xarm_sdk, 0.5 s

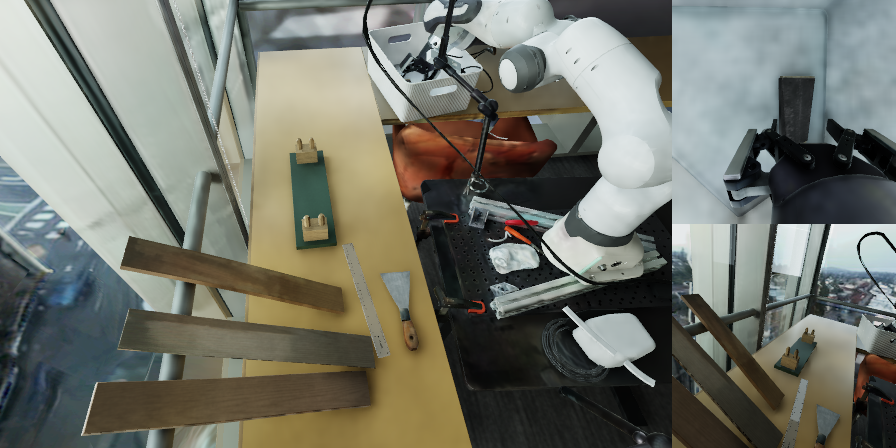R 330 -753 39, 46 2 -89, 88 13 45, 86. Camera 569 499 827, 2 -60 -80, -100 -3 0
arm.set_servo_cartesian([330.1, -753.2, 38.6, 152.9, 2.5, 96.9])
arm.set_gripper_position(826)

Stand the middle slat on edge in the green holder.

arm.set_servo_cartesian([329.2, -749.2, 178.8, 153.3, 2.0, 97.1])
arm.set_gripper_position(828)
